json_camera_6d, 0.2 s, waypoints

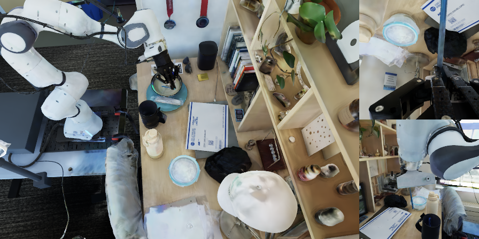R -32 -152 1072, 34 85 39, 82 -47 31, 7. Camera 1266, 0 -45 -89
{"arm": {"position": [-0.032, -0.152, 1.072], "rotation": [-0.451, -0.215, 0.866, 0.823, -0.475, 0.311], "gripper": 0.007}}

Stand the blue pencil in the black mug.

{"arm": {"position": [-0.082, -0.127, 1.053], "rotation": [-0.350, -0.083, 0.933, 0.857, -0.431, 0.283], "gripper": 0.000}}
